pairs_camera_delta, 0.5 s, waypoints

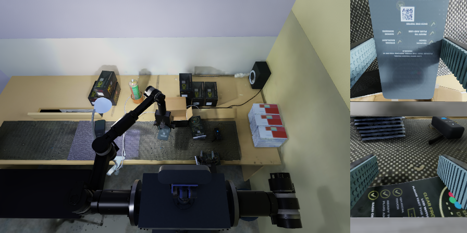R 226 254 1345, 6 -60 80, 100 4 -5, 70. L -70 88 1307, 2 53 85, -98 -16 12, 73. Camera 1300, -2 -53 -85

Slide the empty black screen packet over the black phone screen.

R: position x=+5 y=+1 z=+0 rotation rx=+0.0 ry=+0.2 rz=+0.5 grip=+1 | L: position x=+0 y=+0 z=+0 grip=-4
